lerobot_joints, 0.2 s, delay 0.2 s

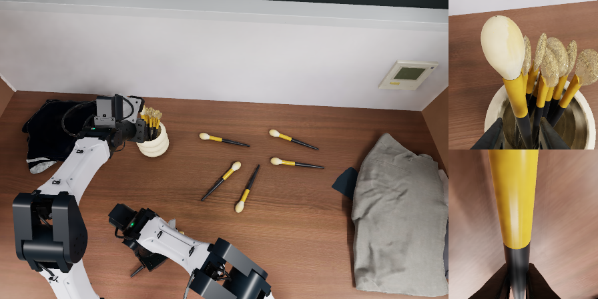R joints 62 129 97 -57 -15 109, 167 153 27, -22 14 -97, -72 -69 6, 12. L joints -1 118 92 -23 8 6, 548 228 131, 65 -14 -75, -16 -99 4, 26. Camera 65 -45 903, 47 0 -88, 5 -100 2
{"right_j1.pos": 61.8, "right_j2.pos": 129.0, "right_j3.pos": 97.4, "right_j4.pos": -57.1, "right_j5.pos": -14.8, "right_j6.pos": 108.6, "right_grip.pos": 13, "left_j1.pos": -0.5, "left_j2.pos": 117.9, "left_j3.pos": 91.6, "left_j4.pos": -22.5, "left_j5.pos": 7.9, "left_j6.pos": 5.6, "left_grip.pos": 28}

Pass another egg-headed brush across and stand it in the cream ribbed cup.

{"right_j1.pos": 57.0, "right_j2.pos": 120.3, "right_j3.pos": 98.0, "right_j4.pos": -62.4, "right_j5.pos": -15.3, "right_j6.pos": 81.6, "right_grip.pos": 0, "left_j1.pos": -0.5, "left_j2.pos": 117.9, "left_j3.pos": 91.6, "left_j4.pos": -22.6, "left_j5.pos": 7.9, "left_j6.pos": 5.6, "left_grip.pos": 29}
